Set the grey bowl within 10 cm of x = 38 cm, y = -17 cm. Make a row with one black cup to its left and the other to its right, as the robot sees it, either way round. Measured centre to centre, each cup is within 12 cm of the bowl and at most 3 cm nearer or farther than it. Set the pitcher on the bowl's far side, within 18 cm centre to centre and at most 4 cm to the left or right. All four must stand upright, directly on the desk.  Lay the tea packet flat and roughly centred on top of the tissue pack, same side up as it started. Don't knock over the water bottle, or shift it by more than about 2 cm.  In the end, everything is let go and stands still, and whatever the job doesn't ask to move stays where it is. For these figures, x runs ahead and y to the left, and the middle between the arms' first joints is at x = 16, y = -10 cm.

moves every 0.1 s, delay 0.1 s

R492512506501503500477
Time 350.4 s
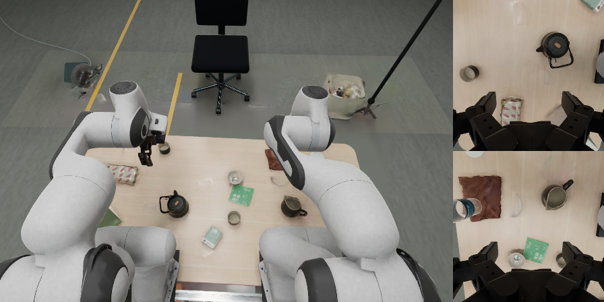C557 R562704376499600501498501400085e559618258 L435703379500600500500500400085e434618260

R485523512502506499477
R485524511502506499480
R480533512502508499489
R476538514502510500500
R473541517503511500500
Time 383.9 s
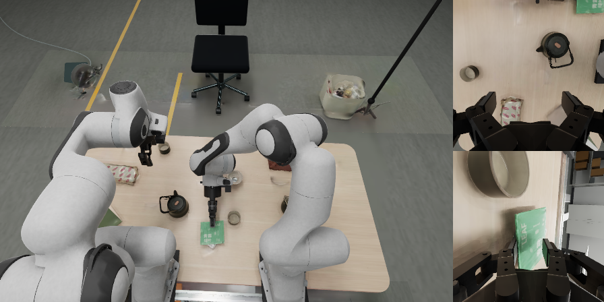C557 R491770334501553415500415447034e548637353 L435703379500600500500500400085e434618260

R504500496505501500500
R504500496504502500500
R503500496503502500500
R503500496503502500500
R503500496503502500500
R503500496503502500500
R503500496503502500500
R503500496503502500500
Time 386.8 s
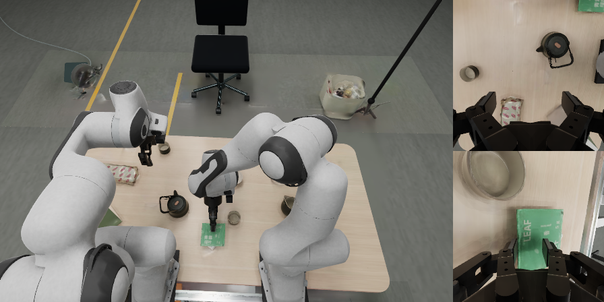C557 R491771332500581441502441419034e546622333 L435703379500600500500500400085e434618260

R503497498511502498500
R501497499505502498500
R499498500502503499500
R497499499501503499500
R496500498500503499500
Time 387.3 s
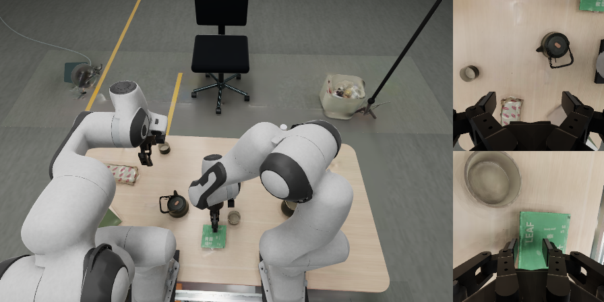C557 R493771331502587451502451413034e545617323 L435703379500600500500500400085e434618260

R495500498500503499500
R495500498500503499500
R495500498500503499500
R495499498500503499500
R495499498500503499500
R495499498
R495499498
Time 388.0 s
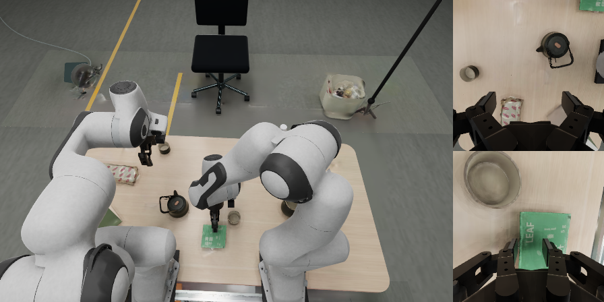C557 R493771331501587452501452413034e545617323 L435703379500600500500500400085e434618260

R495499498500502500540
R496499498500502500540
R497495503500501500540
R498490507500501500540
R501484512504498497531
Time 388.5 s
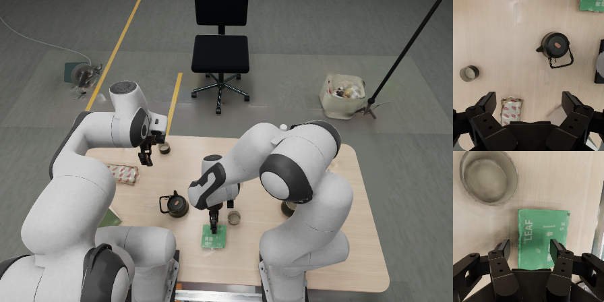C557 R492770331500588452500452412062e544617321 L435703379500600500500500400085e434618260

R503479515508496494523
R506473519513493490515
R509470522518490486507
R514471521521489484500
R518472520522488483500
